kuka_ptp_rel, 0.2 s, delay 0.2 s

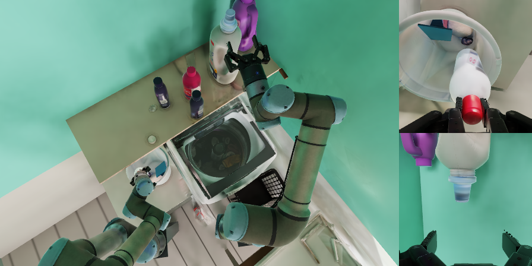R joints 73 -84 52 23 65 -176, 680 -219 1117, 98 15 14, -15 99 0, 88. L joints 55 -97 155 -159 -62 -70, 388 321 424, 39 30 -87, -62 78 -1, 27. Camera 146 -8 1750, 32 -4 -95, -12 -99 0

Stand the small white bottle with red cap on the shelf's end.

R: GRIP(87.4)
L: PTP_REL {A1 0.05, A2 0.03, A3 -0.02, A4 -0.05, A5 -0.09, A6 0.07}
L: GRIP(8.5)
